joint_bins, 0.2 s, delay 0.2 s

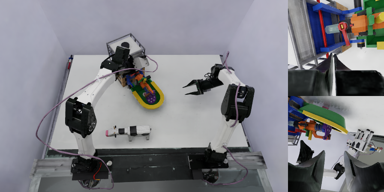R joints -9 119 90 -67 -50 53, 373 -220 139, 8 76 -64, -89 -24 -39, 36. L joints -25 107 100 -37 5 51, 468 111 222, 62 -38 -68, -78 -33 -53, 0. Camera -169 60 981, 52 -3 -86, -3 -100 2

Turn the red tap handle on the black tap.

128 128 128 128 128 128 101 127 139 147 115 123 124 0
